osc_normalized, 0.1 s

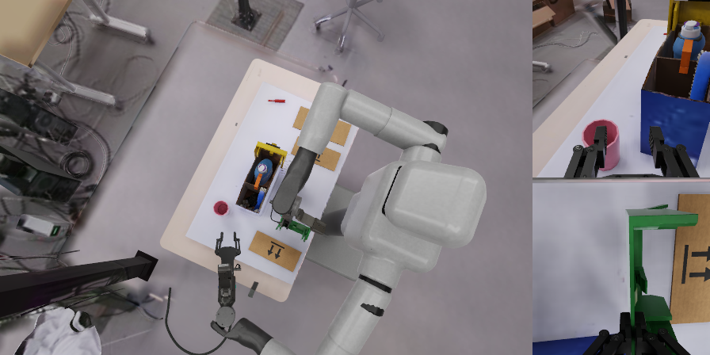R 248 115 151, -18 10 -98, -1 99 11, 3. L 429 260 204, 43 -88 -21, -90 -42 -8, 38. Camera 313 192 1240, 8 -17 -98, -91 -42 0

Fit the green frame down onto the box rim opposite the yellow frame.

[0.045, -0.072, 0.089, 0.108, 0.102, -0.070, 1.00, 0.000, 0.000, 0.000, 0.000, 0.000, 0.000, -0.05]
